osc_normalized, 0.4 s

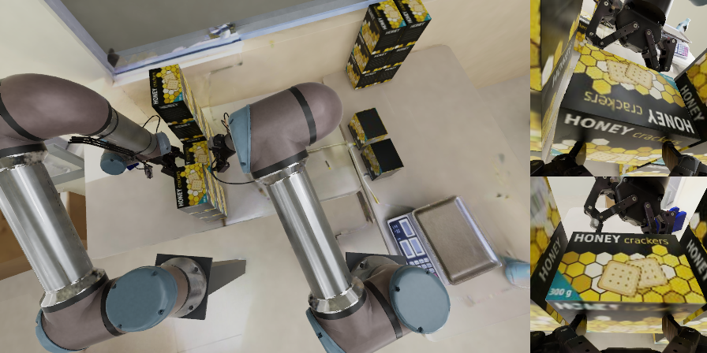R 465 264 178, -11 64 -76, 98 20 3, 88. L 438 367 177, -15 -73 -67, -90 -18 40, 88. Camera 83 1 1175, 29 4 -96, -1 -100 -4

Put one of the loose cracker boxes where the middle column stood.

[0.002, -0.002, -0.142, 0.000, 0.000, 0.000, -1.00, 0.003, 0.001, -0.144, -0.014, -0.008, -0.011, -1.00]
